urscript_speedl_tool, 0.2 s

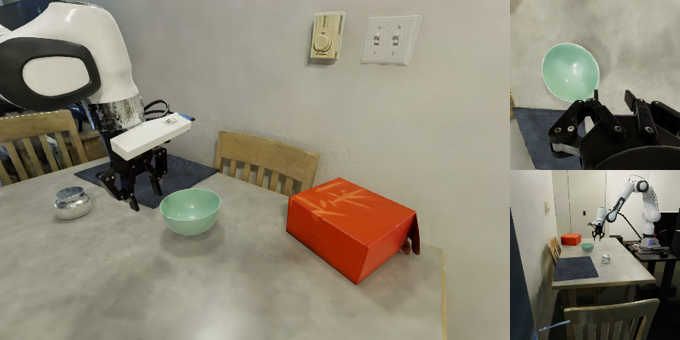R -223 283 462, 8 99 11, -55 14 -82, 52. Camera 414, 1 41 91, 100 -3 0

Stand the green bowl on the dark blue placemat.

speedl(in_tool([0.005, -0.002, 0.008, 0.00, 0.00, 0.00]), a=5)
rq_move(102)
